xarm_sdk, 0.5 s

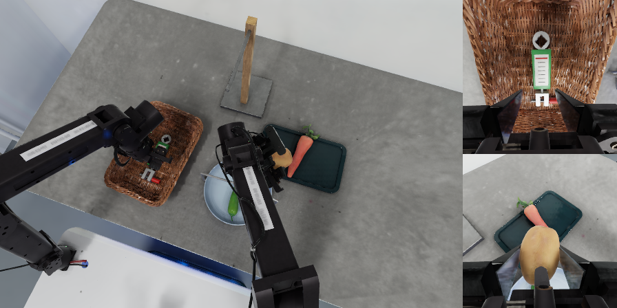R 424 -177 105, 46 -50 -74, -72 -69 1, 58. L 324 166 70, 1 1 -100, -7 -100 -1, 56. Camera 190 -126 805, 29 9 -95, 31 -95 0
right.set_servo_cartesian([423.6, -177.4, 105.2, 179.0, -42.4, -45.8])
right.set_gripper_position(560)
left.set_servo_cartesian([324.5, 165.7, 70.3, -179.2, -0.5, -4.3])
left.set_gripper_position(539)

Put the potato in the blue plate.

right.set_servo_cartesian([302.1, -164.3, 163.1, 180.6, -45.0, -22.4])
right.set_gripper_position(416)
left.set_servo_cartesian([324.7, 165.9, 70.2, -179.2, -0.6, -4.3])
